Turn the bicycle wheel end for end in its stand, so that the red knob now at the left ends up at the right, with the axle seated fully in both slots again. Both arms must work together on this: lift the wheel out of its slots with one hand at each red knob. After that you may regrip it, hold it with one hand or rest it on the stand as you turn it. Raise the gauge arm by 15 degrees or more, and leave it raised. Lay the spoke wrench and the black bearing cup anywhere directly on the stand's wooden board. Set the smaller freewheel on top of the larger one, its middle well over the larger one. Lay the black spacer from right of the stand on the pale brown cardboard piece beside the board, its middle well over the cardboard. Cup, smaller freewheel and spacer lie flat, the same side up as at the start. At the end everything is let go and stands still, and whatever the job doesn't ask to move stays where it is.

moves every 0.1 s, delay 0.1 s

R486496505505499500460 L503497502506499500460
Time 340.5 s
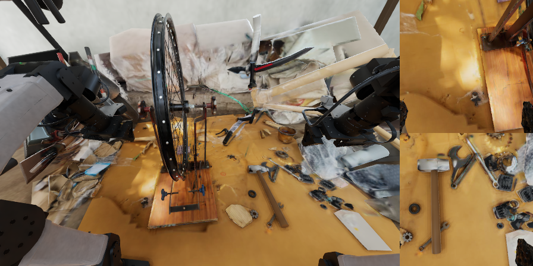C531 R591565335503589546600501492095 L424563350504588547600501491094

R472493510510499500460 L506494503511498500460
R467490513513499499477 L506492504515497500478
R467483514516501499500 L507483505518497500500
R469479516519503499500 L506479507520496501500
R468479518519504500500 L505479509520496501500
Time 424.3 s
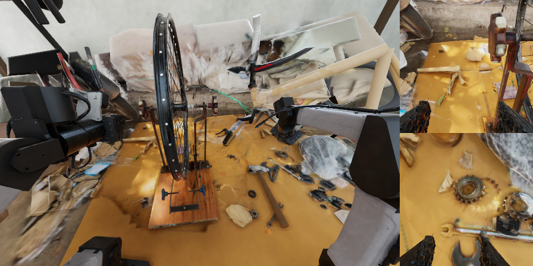C531 R600593383546574549555519419039 L427544348492527596600507506057

R541551472472514508500 L501478500509499493500
R534554470473512508500 L501478500509499494500
R526555468474509507500 L502478500509499494500
R518554467475507506500 L502478500509499494500
R513548468477505505500 L501478500509499493500
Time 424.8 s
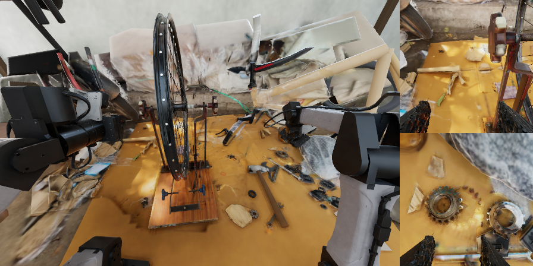C531 R614603385547581535541515410039 L427544348492527596600507506057

R511540470478504505500 L501478500509499493500
R508536471480503504500 L501478500509499493500
R506535471481502503500 L502478500509499494500
R504536470481502503500 L502478500509499494500
R504537470481502503500 L502478500509499494500
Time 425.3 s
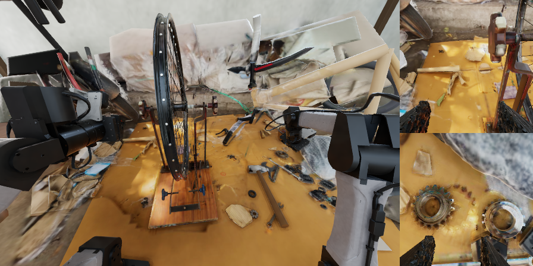C531 R616609385547583531538513409039 L427544348492527596600507506057

R504540470481502503500 L502478500509499493500
R504542469481501503500 L502478500509499493500
R504543469481501503500 L502478500509499493500
R504542467480501503500 L502478500509499493500
R504539467480501503500 L502478500509499493500
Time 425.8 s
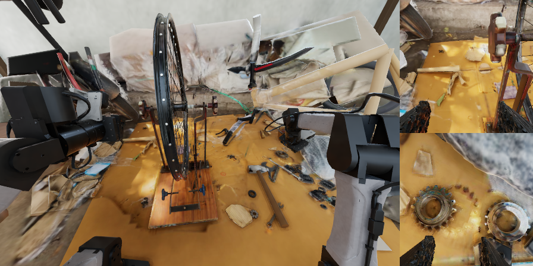C531 R616611386547582532538514409039 L427544348492527596600507506057

R504537467480501503500 L501478500509499494500
R504536466480502503500 L500479500509499495500
R504536465479501503500 L500481500508499496500
R504536465479502503500 L500483499507499497500
R504536465479501503500 L499484499506499497500
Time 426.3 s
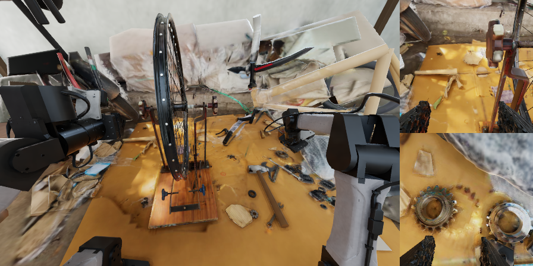C531 R616612386547582533538514409039 L428543348493525597600503506057

R504536465479501503500 L499485499506499497500
R504535465479501503500 L499485499505499498500
R504535465479501503500 L499485499505499498500
R504535465479501503500 L498485499505499498500
R504535465479501503500 L498485499505499498500
R504535465479501503500 L499485498505499498500
R502531466480501503500 L499485499505499498500
R498523468483500502500 L499485499505499498500
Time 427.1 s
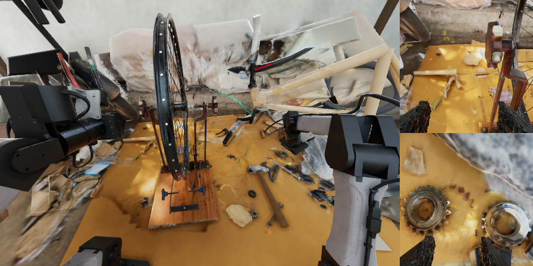C531 R618616385546584529537511408039 L428543348494524597600503506057

R495514472485499502500 L499485498505499498500
R495510475487499501500 L499485499505499498500
R495507478488499501500 L499485499505499498500
R496507478488499501500 L499485499505499498500
R495507478488499501500 L498485498505499498500
R495507478488499501500 L499485498505499498500
R495507478488499501500 L499486499505499498500
R496507478488499501500 L499486499505499498500
R495507478488499501500 L498486499505499498500
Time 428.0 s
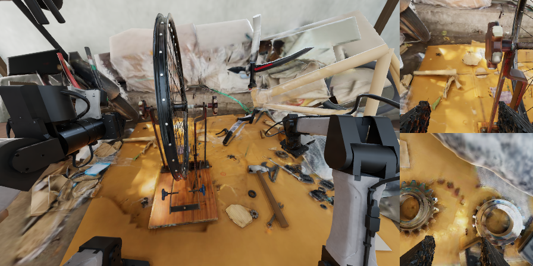C531 R618619383546585525536508407039 L428543348494524597600502506057

R496506479489499501500 L499486499505499499500
R496506480489499501500 L499486498505499499500
R496506481490499501500 L499486498505499499500
R496506481490499501500 L498487498505499499500
R497506481490499501500 L498487498505499499500
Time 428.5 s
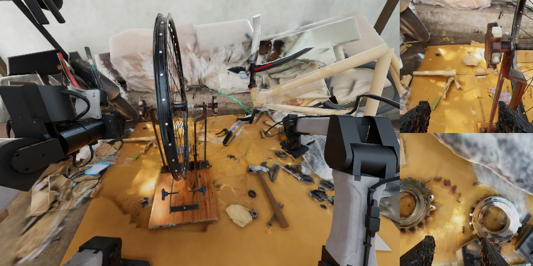C531 R618619382545586524536507407039 L428542348494524597600502506057

R497506481490499501500 L498487498505499499500
R496505481490499501500 L498487498505499499500
R496505482490499501500 L498487498505499499500
R496505481490499501500 L498489499504499499500
R497505482490499501500 L498490499503499499500
R497505482490499501500 L498490499503499499500
R497505482490499501500 L498490498503499499500
R497505482490499501500 L498490498503499499500
R497505482490499501500 L499490498503499499500
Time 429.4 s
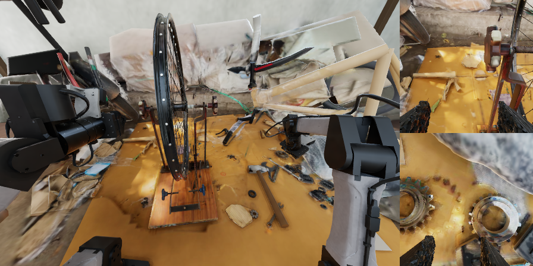C531 R618619382545586523536506407039 L428542349494523597600502506057

R497504484491499500500 L498490498503499499500
R498503487493500500500 L498490498503499499500
R499502491495500500500 L498491498503499499500
R499501493496500499500 L498491498503499499500
R499501494497500499500 L498491498503499499500
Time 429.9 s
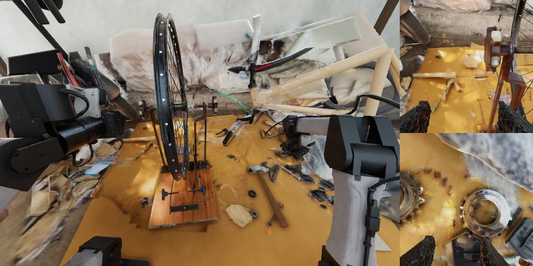C531 R617620379544587519537502407039 L428541348494523597600502506057

R500500494497500499500 L498491498503499499500
R500500494497500499500 L498491498503499499500
R501503494497500499500 L498491498503499499500
R502506494497500499500 L499491498503499499500
R503509494497500499500 L499493499
R504512494497500500500 L499496500
R505514494497501500500 L498498500
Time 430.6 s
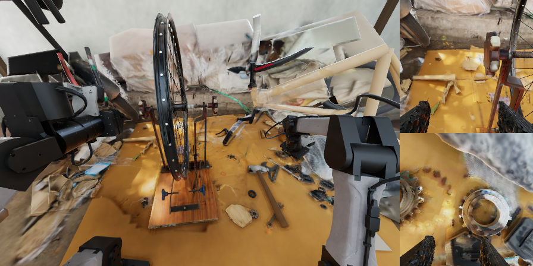C531 R618621379544588519537501407039 L428540348494521598600501506057

R506514496 L499498499
R506513497 L498499500
R506512499 L498499500
R506512499 L498499500
R506512500
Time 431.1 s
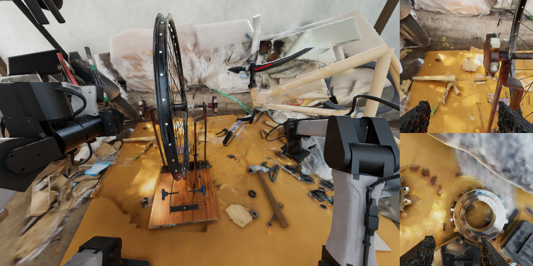C531 R619624378544588516536499407039 L428539348494520598600501506057

R505513500
R505513500
R505513500
R505513500
R504510500
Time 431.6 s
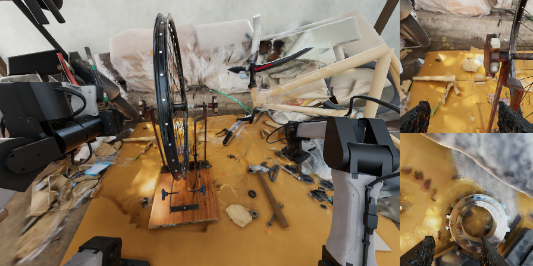C531 R621628378545588516536499407039 L428539348494520598600501506057

R503510500
R503510501
R504512501
R505513501
R505513501
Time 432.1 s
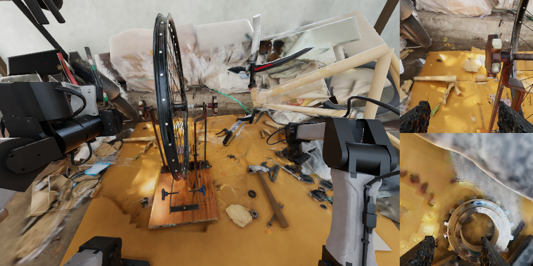C531 R622630378545588516536499407039 L428539348493520598600501507057

R505513501
R504513501
R504513501
R503513501
R502511501
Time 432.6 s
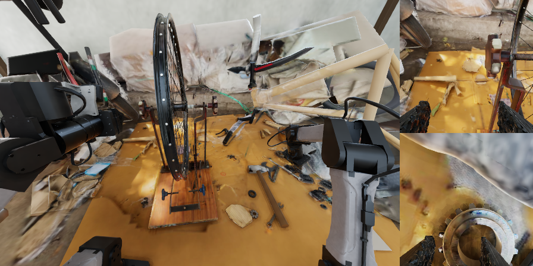C531 R624634379545588516536498407039 L428539348493520598600501507057

R501511501
R500512501
R500515500
R499517499
R499519497
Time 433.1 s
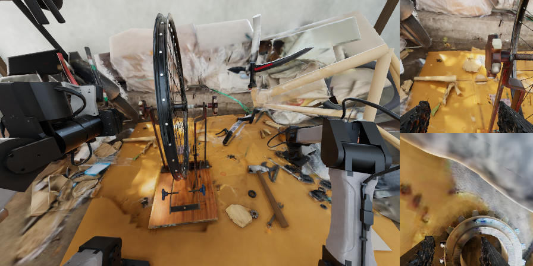C531 R625635380546587517536499407039 L428539348493520598600501507057

R498521496
R497523495498499502500
R500500500500500500500
hold
R500500500
R499499499
R499498499
R498497499
R498496499
R498496499
R497495498
R497494498
R497494498
R497494498500500500461
R497494498500500500461
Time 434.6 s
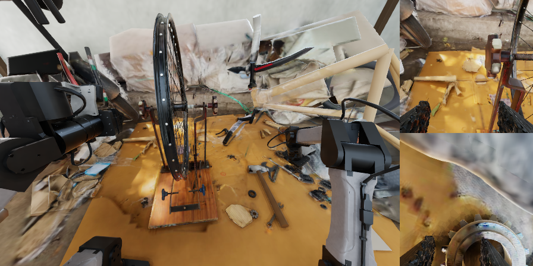C531 R626635380547587518536500407032 L428539348493520598600501507057

R497495499500500501476
R497496499500500501477
R497496499500500501477
R497496499
R497496499
R497496499
R497496499
R497496499
R497496499
R497496499
R497496499
R497496499
R497496500
R497496500
R498496500
R498496500
R498496500
R498496500
R498496500
R498496500
R498496500
R498496500
R499496499
R499496499
R499496500
R499497500
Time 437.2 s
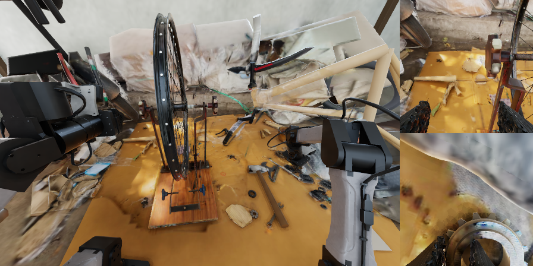C531 R626635380546587518537499407023 L428539348493520598600501507057

R500497500
R501497500
R501497500
R500488500
R500479500
R501463501
R503447505504501498490
R500449520506493497490
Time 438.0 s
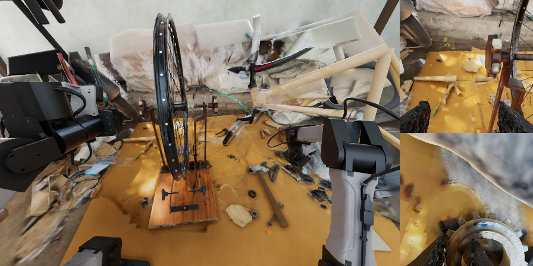C531 R624633378544589513537495407023 L428539348493520598600501507057

R496458532507485497490
R492474538505479497490
R487485541502474498490
R484490545501472498490
R484497547501471498490
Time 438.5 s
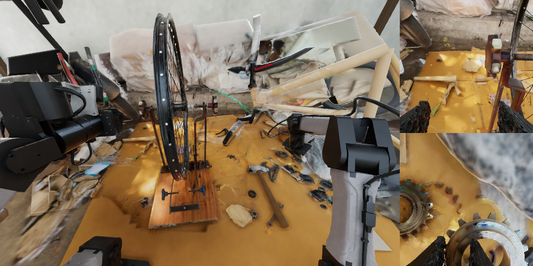C531 R622620387540588524552500415023 L428539348493520598600501507057

R484505545499471498490
R484510542498470498490
R484508542499470498490
R483505542501471498490
R487504533502478498490
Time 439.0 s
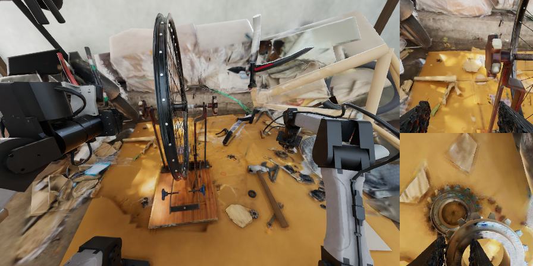C531 R616618400529589535577500436023 L428539348493520598600501507057

R491508524502485498490
R494514516501491498490
R497520515502494498490
R499523515503495498490
R499521515503496498490
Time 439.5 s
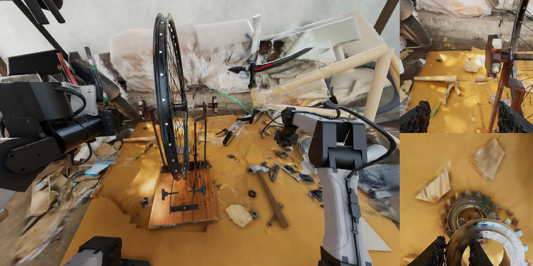C531 R614619403524590537584499446023 L428539348493520598600501507057

R499523515504497498490
R500523517505497497490
R500522517505497497490
R500520518505497497490
R501518519506497497490
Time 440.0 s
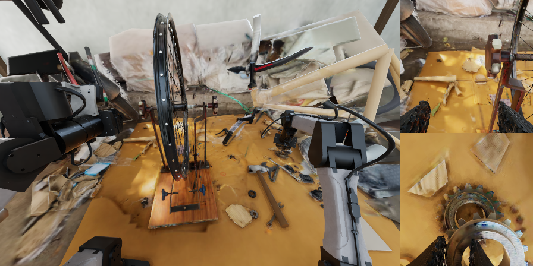C531 R613623402523591535585499447023 L428539348493520598600501507057

R501519519506497497490
R500521517505497497490
R500521517505497497490
R500519517505497497490
R500517517505497498490
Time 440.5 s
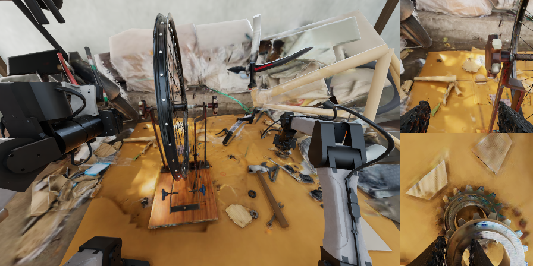C531 R614625403524590536585499447023 L428539348493520598600501507057

R500515517505497498490
R500514517505497498490
R500514517505497497490
R500514517505498497490
R501514517505498497490
R500514516504498497490
R500514516504498497490
R500514516504498497490
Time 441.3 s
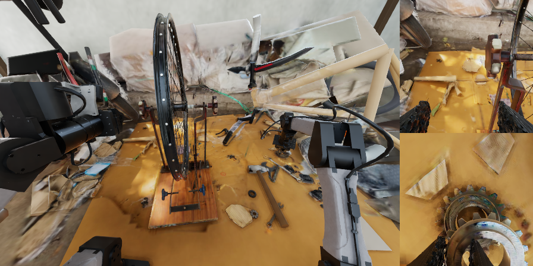C531 R613626403523590536585499447023 L428539348493520598600501507057

R501513517505498497490
R501512517505498497490
R501509515505498497490
R502505515505498497490
R502504515505498497490
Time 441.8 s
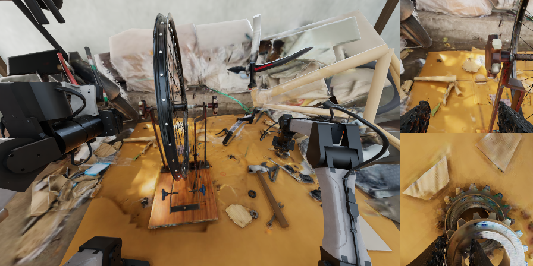C531 R613628403523591536585499448023 L428539348493520598600501507057

R502504514505498497490
R502503514505498497490
R502503514505498497490
R502504514505498497490
R502504514505498497490
R502504514505498497490
R502504514505499497490
R503504514506499497490
R502503513505499497490
R503503512505499498490
R502503510504499498490
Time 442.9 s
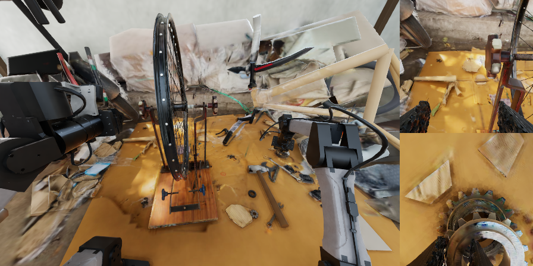C531 R613629404523590537586499449023 L428539348493520598600501507057

R502503510504499498490
R503505512505499498490
R505507515506499497490
R505507515505499497490
R505509515505499498490
R506509515506500498490
R506505516507500497490
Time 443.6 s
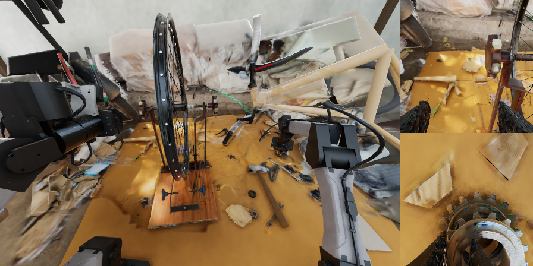C531 R613631405523590538586499449023 L428539348493520598600501507057

R505501516507500497490
R505501513506500498490
R504502511505500498490
R504502510505500498490
R504502510504500498490
R504503510504500498490
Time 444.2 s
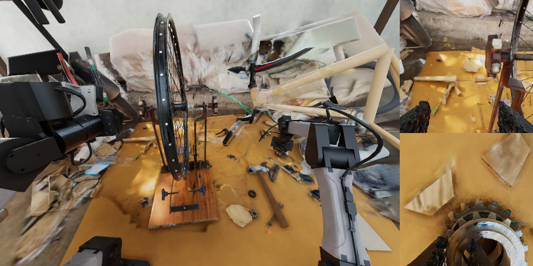C531 R614631407524589540586500449022 L428539348493520598600501507057

R504503510504500498490
R504502510504500498490
R504502510504500498490
R504501510504500498490
R504501510504500498490
R504501510505500498490
R504501510505500498490
R504501510504500498490
R504501509504500498490
R504501509504500498490
R504501509504500498490
R504501509504500498490
R504501509504500498490
R504501509504500498490
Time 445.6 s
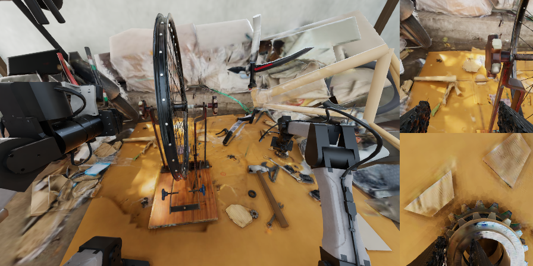C531 R614631408524588540586500449022 L428539348493520598600501507057

R503502507503500498490
R503502504
R502502503
R502502502
R502503501
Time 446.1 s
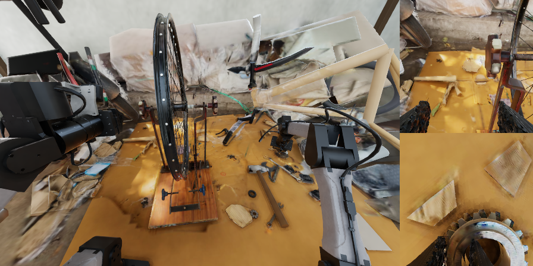C531 R614631409525587543586501449022 L428539348493520598600501507057

R502503501
R502503501500500499525
R502503501500500499525
R502503500500500499521
R501504499
R501504498
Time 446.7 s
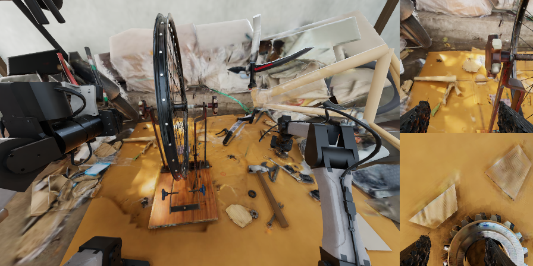C531 R614630410525586544586501449046 L428539348493520598600501507057

R501504498
R501495498
R501486498
R501470498
R501455498
R491443494498498500523
R479440486496496500523
R463444479493493501512
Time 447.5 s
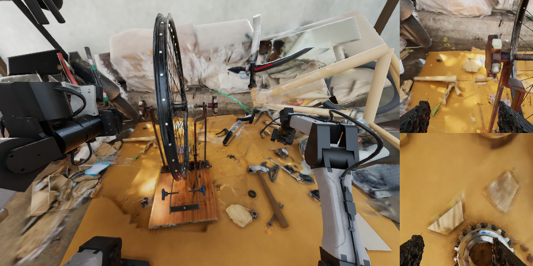C531 R614618413525584547586502450063 L428539348493520598600501507057

R451441477493490501500
R447444479495489500500
R449452479496489500500
R454462479495490500500
R456474481494490501500
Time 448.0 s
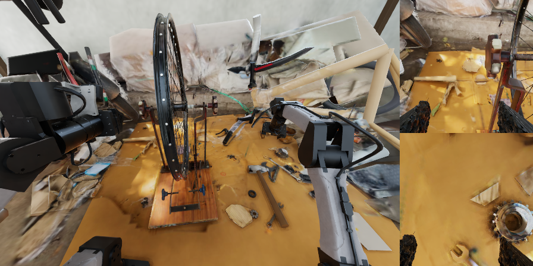C531 R596606410519587545592500462068 L428539348493520598600501507057

R457480482494491501500
R456486482494490501500
R454491482494490501500
R454492483494490501500
R455495482494490502500
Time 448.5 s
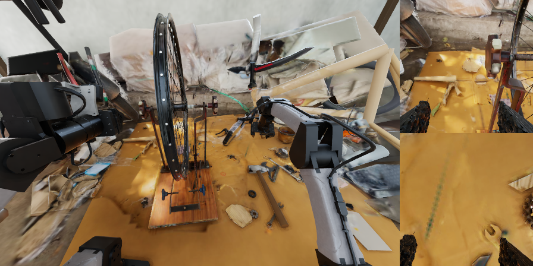C531 R578605408513590542597498474068 L428539348493520598600501507057

R456498482494490502500
R457502482493490502500
R457506481492490502500
R456510480491490502500
R456513480491490502500
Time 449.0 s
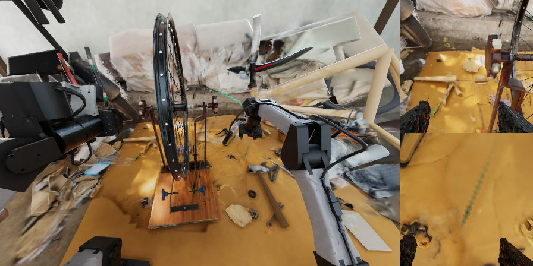C531 R561606407508591542599498487068 L428539348493520598600501507057

R456517481490490502500
R464526485490491502500
R473532489490493502500
R482531492492495501500
R486526494494497501500
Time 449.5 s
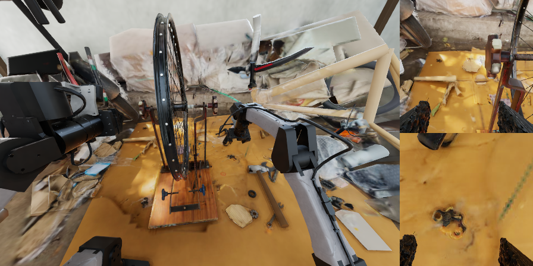C531 R546612404502593537600498498068 L428539348493520598600501507057

R488519496496497502500
R490519497496498502500
R493522497495498501500
R495523497495499501500
R495521497495499501500
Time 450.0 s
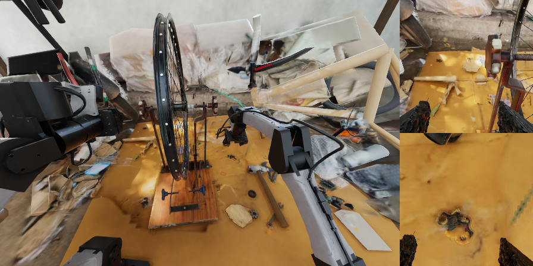C531 R544617405502593536600498500068 L428539348493520598600501507057

R495517497497499501500
R495516498497499502500
R495515497497499502500
R495513496496499501500
R496513494496499501500
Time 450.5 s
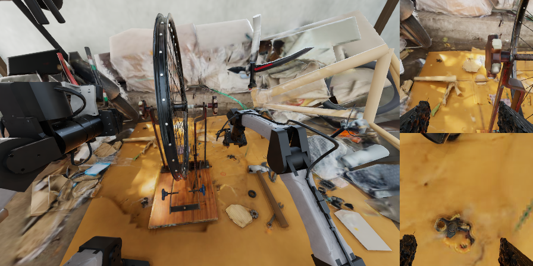C531 R543620406502593537600498500068 L428539348493520598600501507057

R496513493495499501500
R496510494496499501500
R496510494496499501500
R496510494496499501500
R496510494496499501500
R496509494496499501500
R496508494496499501500
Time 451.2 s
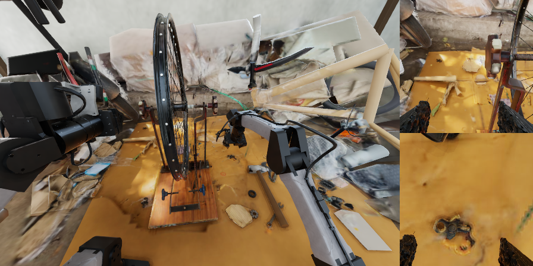C531 R543621406502593536600498500068 L428539348493520598600501507057

R497505494497499501500
R498502495
R499501495
R499501495
R499501495
R499501495
R499501495
R499501495
R499501495
R500501495
R500501495
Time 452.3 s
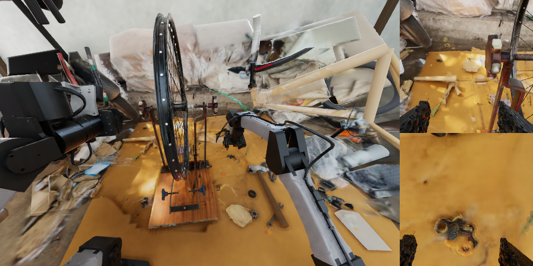C531 R543623406501594535600499501068 L428539348493520598600501507057

R500500496
R500499497
R500499497
R500499497
R500499497
R499502497
R499504498
R498507498
R497509500
